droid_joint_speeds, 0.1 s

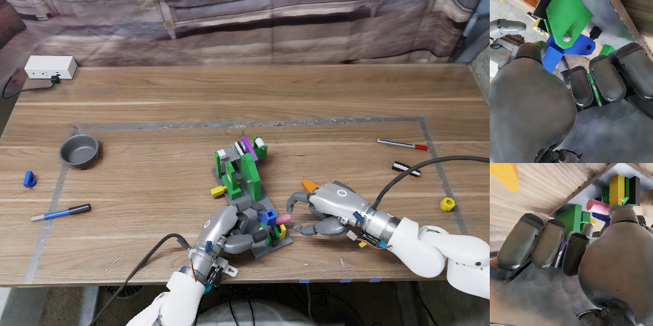R joints -50 -70 -45 -105 -24 22 -16, 431 -97 78, 8 59 -80, -91 -29 -30, 32, tips -43 -140 236, -41 -183 236, -14 -141 137, 7 -140 130, 21 -146 122. L joints 72 25 29 -101 22 -12 16, 424 -32 76, 16 -87 -46, 98 19 -1, 20, tips -57 155 217, -58 185 218, -25 149 131, -6 151 126, 10 156 118. Camera 37 28 877, 57 -1 -82, -3 -100 0

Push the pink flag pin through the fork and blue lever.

[0.35, 0.13, -0.02, 0.22, 0.58, 0.22, 0.95, 0.64, 0.000, 0.000, 0.000, 0.000, 0.000, 0.000, 0.000, 0.000, 0.000, 0.000, 0.000, 0.000, 0.000, 0.000, 0.000, 0.00, 0.00, 0.00, 0.00, 0.00, 0.00, 0.00, 1.00, 0.000, 0.000, 0.000, 0.000, 0.000, 0.000, 0.000, 0.000, 0.000, 0.000, 0.000, 0.000, 0.000, 0.000, 0.000]
